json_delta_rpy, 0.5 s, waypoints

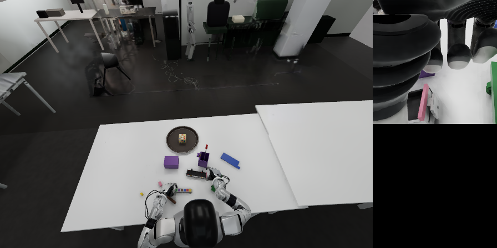R 310 -103 46, 10 50 -86, -98 20 1, 59, tips -12 -67 134, -12 -140 131, 4 -79 86, 19 -84 84, 33 -87 74. L 231 110 18, -2 -57 -82, 100 -7 3, 19, tips -10 82 132, -13 113 133, -1 79 85, 14 83 83, 28 83 77. Camera -73 42 1062, 64 -2 -77, -6 -100 -2

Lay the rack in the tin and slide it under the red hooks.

{"right": {"position": {"x": 2.6, "y": -1.4, "z": -6.4}, "rotation": {"roll": -0.4, "pitch": 0.1, "yaw": -0.7}, "grip": 0.75, "thumb": {"thumb_x": 0.0, "thumb_y": -0.1, "thumb_z": 0.0}, "index": {"index_x": 0.0, "index_y": 0.1, "index_z": 0.0}, "middle": {"middle_x": 0.0, "middle_y": 0.0, "middle_z": 0.1}, "ring": {"ring_x": 0.0, "ring_y": 0.0, "ring_z": 0.1}}, "left": {"position": {"x": -0.1, "y": 0.2, "z": 0.0}, "rotation": {"roll": -0.1, "pitch": 0.1, "yaw": -2.4}, "grip": 0.00, "thumb": {"thumb_x": -0.2, "thumb_y": -0.8, "thumb_z": 0.4}, "index": {"index_x": 0.0, "index_y": -0.2, "index_z": 0.0}}}
